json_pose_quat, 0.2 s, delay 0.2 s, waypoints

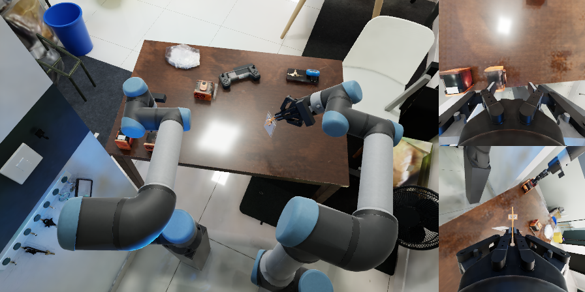R 519 65 247, -13 67 -73, 41 71 57, 4. L 319 502 145, 4 -11 -99, 21 -97 12, 76. Camera -133 31 1195, 41 18 -89, 40 -91 0
{"right": {"position": [0.519, 0.065, 0.247], "rotation": [0.135, -0.173, -0.915, -0.340], "gripper": 0.004}, "left": {"position": [0.319, 0.502, 0.145], "rotation": [0.058, 0.992, 0.108, 0.013], "gripper": 0.076}}

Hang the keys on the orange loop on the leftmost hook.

{"right": {"position": [0.520, 0.064, 0.248], "rotation": [0.134, -0.173, -0.915, -0.339], "gripper": 0.000}, "left": {"position": [0.381, 0.365, 0.204], "rotation": [0.242, 0.968, 0.023, 0.054], "gripper": 0.054}}
